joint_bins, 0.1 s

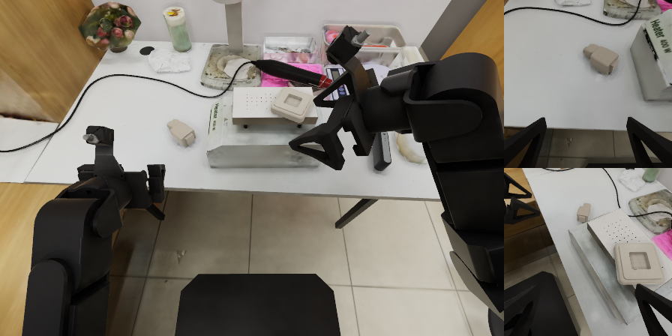R joints -24 26 22 -128 -55 11 84, 457 -67 217, 37 67 -64, 88 -48 1, 99. L joints -15 -9 5 131 10 2 -64, 437 244 100, 79 -1 -61, -1 -100 0, 84. Torso joints 80. Base. Camera 218 25 485, 50 0 -87, 0 -100 0

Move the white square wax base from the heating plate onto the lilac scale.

128 128 128 128 128 128 128 253 128 128 128 128 128 128 128 213 128 132 127 128
